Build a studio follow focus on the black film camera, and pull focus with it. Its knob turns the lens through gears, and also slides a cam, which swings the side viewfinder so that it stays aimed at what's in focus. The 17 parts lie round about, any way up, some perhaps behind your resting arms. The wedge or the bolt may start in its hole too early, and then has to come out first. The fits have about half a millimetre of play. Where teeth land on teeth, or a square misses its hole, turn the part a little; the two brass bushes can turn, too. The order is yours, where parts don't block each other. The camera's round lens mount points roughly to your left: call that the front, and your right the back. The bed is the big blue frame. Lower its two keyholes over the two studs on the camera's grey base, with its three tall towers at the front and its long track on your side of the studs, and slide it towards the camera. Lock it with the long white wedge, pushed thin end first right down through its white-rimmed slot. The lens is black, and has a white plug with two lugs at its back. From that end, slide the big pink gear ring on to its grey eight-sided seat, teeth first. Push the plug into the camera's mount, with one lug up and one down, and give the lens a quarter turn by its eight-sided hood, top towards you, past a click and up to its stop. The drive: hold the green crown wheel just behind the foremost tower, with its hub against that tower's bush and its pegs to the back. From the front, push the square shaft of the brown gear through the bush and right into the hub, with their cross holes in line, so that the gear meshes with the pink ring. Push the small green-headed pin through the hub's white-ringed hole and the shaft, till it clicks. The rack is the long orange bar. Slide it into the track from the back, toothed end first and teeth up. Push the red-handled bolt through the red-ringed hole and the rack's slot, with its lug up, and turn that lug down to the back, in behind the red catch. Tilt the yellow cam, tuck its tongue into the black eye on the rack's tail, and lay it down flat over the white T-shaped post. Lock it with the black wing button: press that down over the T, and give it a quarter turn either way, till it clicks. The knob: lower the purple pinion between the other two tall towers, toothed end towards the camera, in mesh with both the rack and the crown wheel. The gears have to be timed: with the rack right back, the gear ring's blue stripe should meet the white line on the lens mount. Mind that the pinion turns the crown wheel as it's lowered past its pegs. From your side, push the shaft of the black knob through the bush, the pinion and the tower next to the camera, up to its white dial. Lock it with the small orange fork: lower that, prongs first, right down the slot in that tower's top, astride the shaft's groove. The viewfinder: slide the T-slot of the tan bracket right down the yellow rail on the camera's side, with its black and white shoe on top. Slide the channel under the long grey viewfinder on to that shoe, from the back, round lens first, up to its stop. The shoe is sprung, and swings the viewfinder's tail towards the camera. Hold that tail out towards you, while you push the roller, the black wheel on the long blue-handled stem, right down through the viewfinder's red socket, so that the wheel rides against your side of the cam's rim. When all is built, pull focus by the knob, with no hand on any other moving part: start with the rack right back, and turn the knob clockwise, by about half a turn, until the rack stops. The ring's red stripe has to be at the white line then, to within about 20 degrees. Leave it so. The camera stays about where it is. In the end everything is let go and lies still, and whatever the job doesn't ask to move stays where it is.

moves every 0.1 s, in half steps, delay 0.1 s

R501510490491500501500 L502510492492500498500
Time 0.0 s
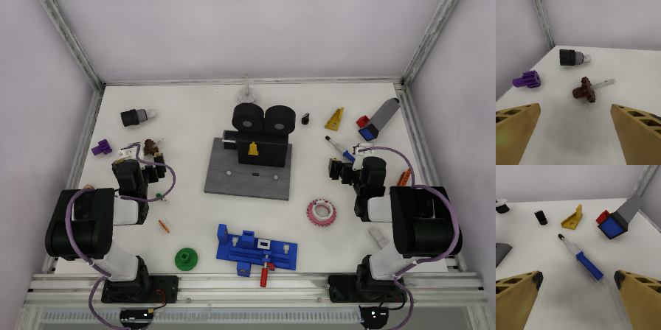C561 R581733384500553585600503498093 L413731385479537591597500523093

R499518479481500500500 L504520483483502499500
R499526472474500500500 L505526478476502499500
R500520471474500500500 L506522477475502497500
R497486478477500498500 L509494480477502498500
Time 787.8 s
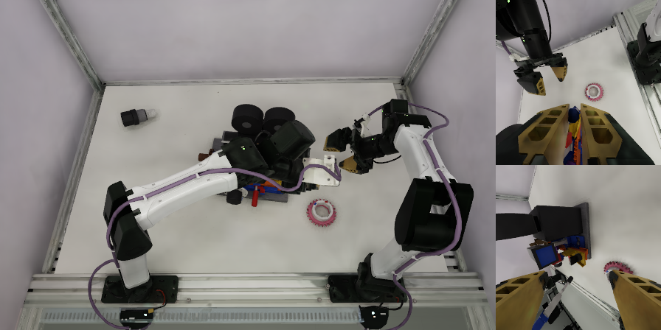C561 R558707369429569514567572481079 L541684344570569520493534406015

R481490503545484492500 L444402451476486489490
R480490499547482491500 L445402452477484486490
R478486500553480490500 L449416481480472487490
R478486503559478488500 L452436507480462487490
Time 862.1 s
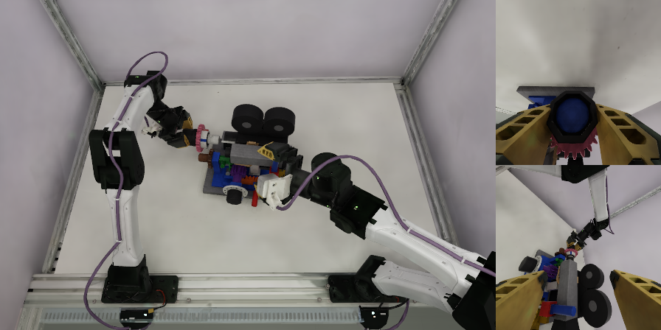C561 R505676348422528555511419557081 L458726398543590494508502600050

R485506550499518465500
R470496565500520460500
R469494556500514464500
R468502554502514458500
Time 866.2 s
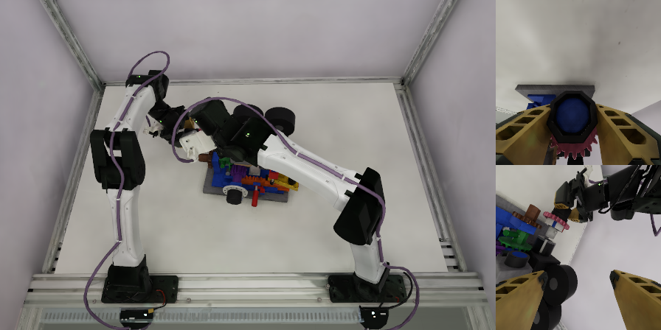C561 R479679382478561577461423550081 L459726398543590494509502600050

L505502497
L505502497
L505502497
L505502497
L503500498
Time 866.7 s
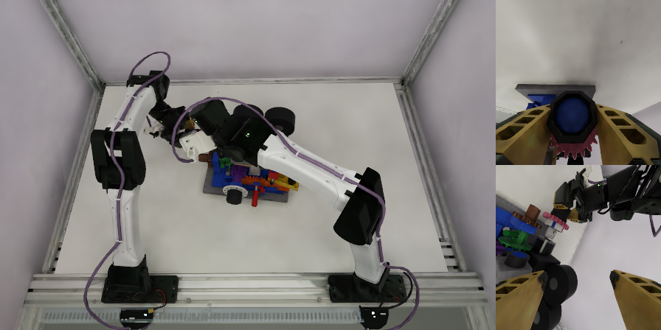C561 R479679382478561577461423550081 L459726397543590494508503600050

L504496502
L502490503
L501488504
L499488503
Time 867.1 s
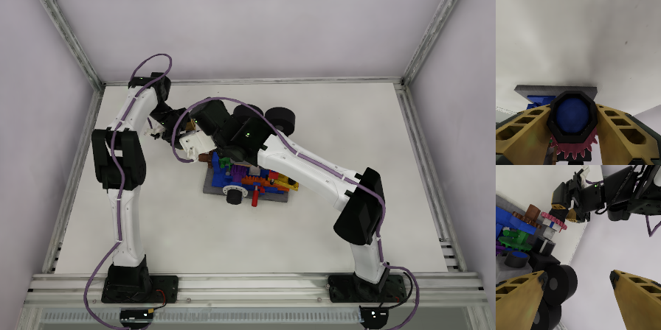C561 R479679382478561577461423550081 L460728397543590493508503600050

L501488502
L500488500
L500490500
L500494500
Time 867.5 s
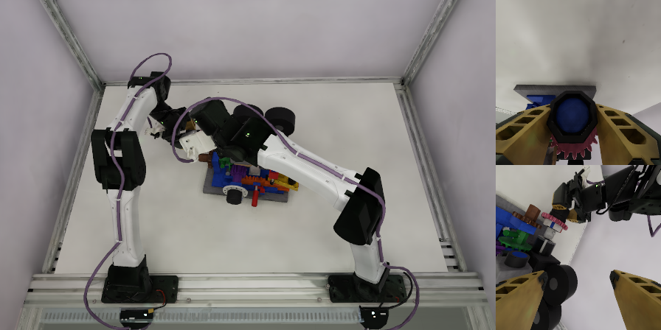C561 R479679382478561577461423550081 L460726397543590494508502600050

hold
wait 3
L501504497
L501504497
L501504497
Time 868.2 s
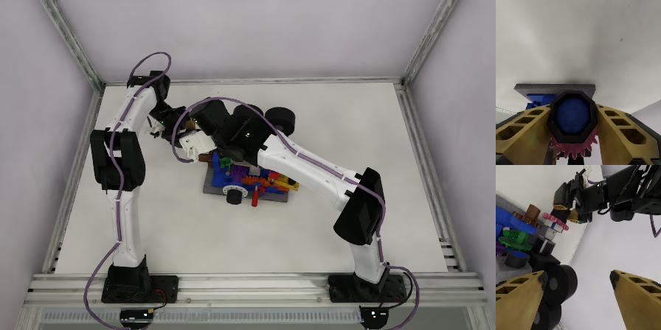C561 R479679382478561577461423550081 L460726397543590495508502600050

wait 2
L503502501
hold
L504500499
L506498501
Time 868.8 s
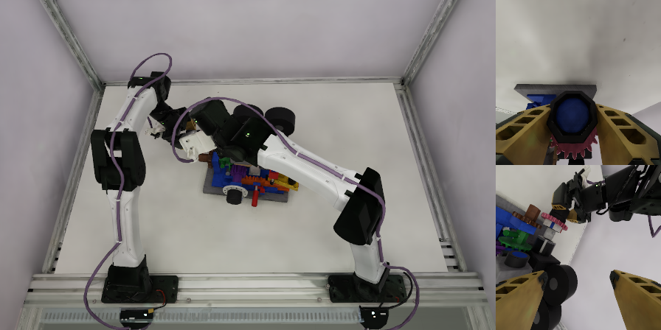C561 R479679382478561577461423550081 L460726397543590494508502600050

L506498501
L507498500
L510498501
L509498499
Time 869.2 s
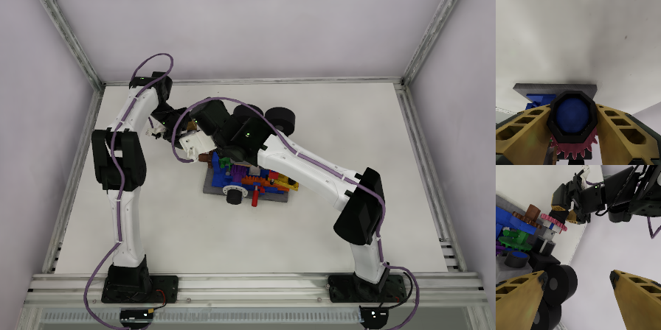C561 R479679382478561577461423550081 L461727397543590494508502600050

L511498498
L511498498
L509498499
L509498499
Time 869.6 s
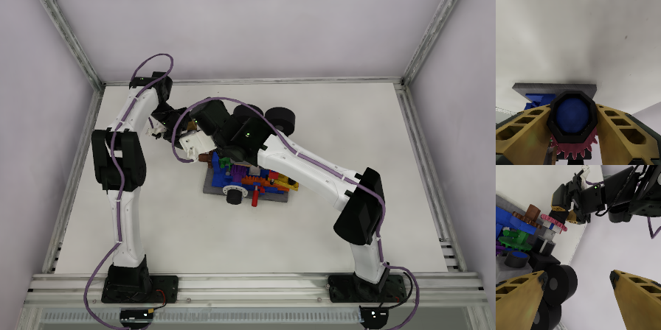C561 R479679382478561577461423550081 L461726397543590495508502600050

L511498498
L509498499
L509498499
L509500499
hold
L494504499
